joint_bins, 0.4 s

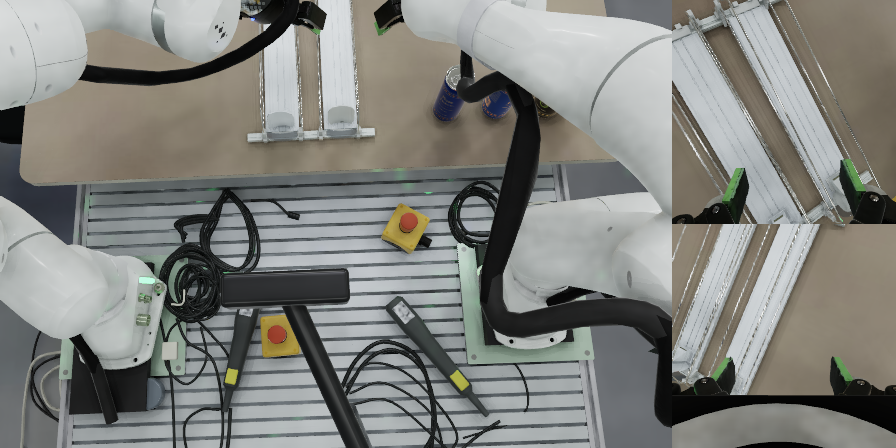R joints 4 -26 24 -150 39 142 -21, 406 -163 165, 20 36 -91, 40 -88 -26, 80. L joints -39 -6 -3 -137 -15 154 -7, 419 13 148, 21 -35 -91, -39 -89 25, 80. Camera -142 -24 992, 23 -2 -97, -5 -100 1

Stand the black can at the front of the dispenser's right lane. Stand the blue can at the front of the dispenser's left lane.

133 110 104 117 114 115 67 233 116 138 122 137 114 138 176 235
